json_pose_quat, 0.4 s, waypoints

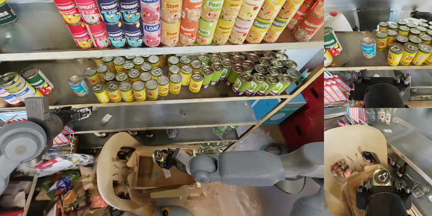R 398 16 335, 37 56 -74, 84 -54 1, 53. L 540 320 622, 72 -5 -69, -5 -100 1, 86. Camera 179 15 1193, 51 -3 -86, -6 -100 0
{"right": {"position": [0.398, 0.016, 0.335], "rotation": [0.167, -0.820, -0.447, -0.316], "gripper": 0.053}, "left": {"position": [0.540, 0.320, 0.622], "rotation": [0.015, 0.918, -0.023, 0.395], "gripper": 0.086}}

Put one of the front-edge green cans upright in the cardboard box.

{"right": {"position": [0.398, 0.016, 0.334], "gripper": 0.042}, "left": {"position": [0.608, 0.364, 0.654], "rotation": [-0.004, 0.912, 0.022, 0.409]}}
